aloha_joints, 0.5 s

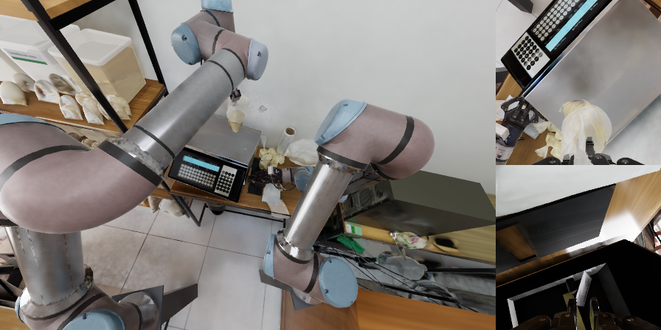R joints 57 -51 130 -126 -29 -112, 476 -173 76, 21 91 -35, -87 34 37, 16. L joints 50 -56 49 -90 -97 36, 644 -104 437, 1 -17 -99, 97 24 -4, 2. Camera 78 -14 884, 51 -17 -84, -18 -98 9
[0.874, -0.978, 0.860, -1.563, -1.687, 0.629, 0.03, 0.999, -0.894, 2.271, -2.206, -0.498, -1.960, 0.18]

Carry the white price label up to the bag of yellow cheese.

[0.874, -0.978, 0.860, -1.563, -1.687, 0.629, 0.01, 1.012, -0.864, 2.214, -2.085, -0.482, -2.000, 0.19]
